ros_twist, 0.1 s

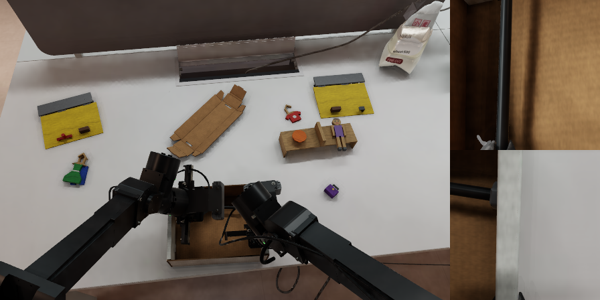R 349 -90 44, 29 0 -96, -2 -100 0, 8. L 422 27 26, 13 -62 -77, -97 9 -24, 6. Camera 155 7 756, 50 -3 -87, -8 -100 0

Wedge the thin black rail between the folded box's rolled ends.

right_twist: {linear: {x: 0.000, y: 0.000, z: 0.000}, angular: {x: -0.06, y: -0.03, z: 0.03}}
right_gripper: {position: 0.000}
left_twist: {linear: {x: 0.007, y: 0.013, z: 0.031}, angular: {x: -0.45, y: 0.06, z: 0.06}}
left_gripper: {position: 0.000}
